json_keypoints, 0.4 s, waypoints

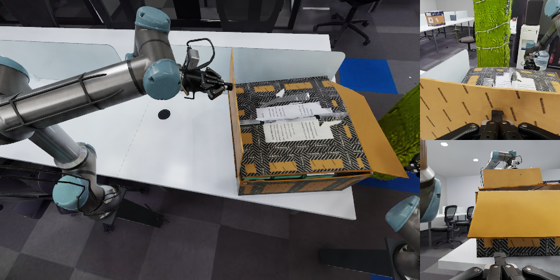R 341 -624 83, -22 98 0, 98 22 0, 0. L 404 92 397, 31 -83 -47, -93 -35 0, 0. Camera -62 20 879, 46 18 -87, 19 -98 -10
{"right": {"points": [367.8, -741.2, 83.2, 331.7, -626.4, 83.5, 351.2, -622.0, 83.4]}, "left": {"points": [366.4, 191.3, 452.7, 394.7, 88.4, 396.8, 413.4, 95.5, 396.8]}}

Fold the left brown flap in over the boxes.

{"right": {"points": [367.8, -741.2, 83.0, 331.5, -626.4, 83.5, 351.4, -621.9, 83.4]}, "left": {"points": [373.0, 158.8, 449.1, 399.8, 60.0, 385.8, 418.5, 67.1, 385.8]}}
